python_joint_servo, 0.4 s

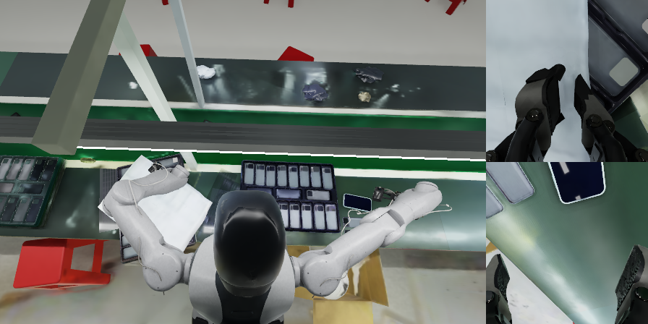R joints 21 -33 -110 -25 -55 -50 -63, 305 -733 164, 4 8 -100, 91 -42 0, 105. L joints -16 -47 55 -89 -109 38 37, 449 430 69, 27 45 -85, 86 -51 0, 8. Camera 54 9 1323, 37 0 -93, 3 -100 1
right.servo_j([0.360, -0.574, -1.913, -0.431, -0.958, -0.877, -1.101])
right.gripper.move(0.105)
left.servo_j([-0.271, -0.824, 0.963, -1.557, -1.905, 0.660, 0.646])
left.gripper.move(0.008)

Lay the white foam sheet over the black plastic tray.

right.gripper.move(0.106)
left.servo_j([-0.274, -0.822, 0.965, -1.559, -1.907, 0.661, 0.649])
left.gripper.move(0.000)
